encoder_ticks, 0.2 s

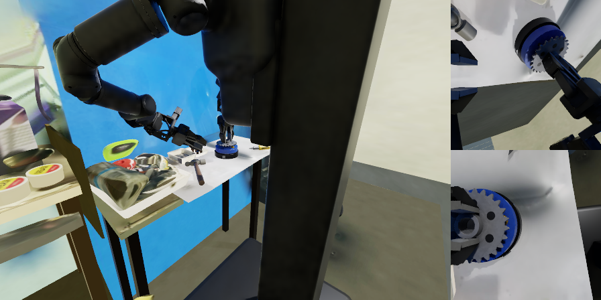R joints 68 -141 -19 -131 23 11 36, 245 -210 85, 0 0 -100, 11 99 0, 34. L joints -62 38 -100 -98 72 36 -40, 228 -22 107, -52 -69 -50, -71 2 71, 29. Camera -402 537 393, 62 -70 -35, -75 -66 0
2827,439,1830,559,2307,2177,2453,34,1337,2478,914,932,2867,2453,1590,29

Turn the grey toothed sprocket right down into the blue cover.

2814,398,1848,577,2370,2113,2429,0,1337,2478,914,932,2867,2453,1590,29
